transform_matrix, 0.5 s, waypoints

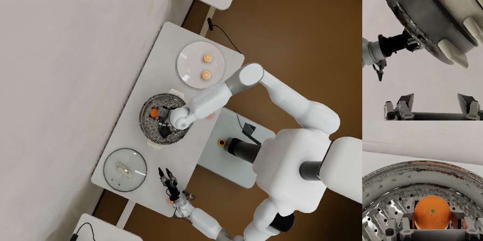R 675 60 209, 49 11 -87, 21 -98 0, 53. L 489 322 224, 75 -60 27, 57 37 -73, 68. Camera 511 78 1466, 1 -4 -100, -89 -45 1
right matrix: 0.849 0.205 0.487 0.675 0.176 -0.979 0.105 0.060 0.498 -0.003 -0.867 0.209; gripper: 0.053
left matrix: -0.343 0.568 0.748 0.489 -0.705 0.371 -0.605 0.322 -0.621 -0.735 0.273 0.224; gripper: 0.068

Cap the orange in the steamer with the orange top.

right matrix: 0.848 0.206 0.488 0.675 0.177 -0.979 0.105 0.061 0.500 -0.003 -0.866 0.198; gripper: 0.047
left matrix: -0.363 0.508 0.781 0.480 -0.754 0.332 -0.566 0.334 -0.547 -0.795 0.262 0.218
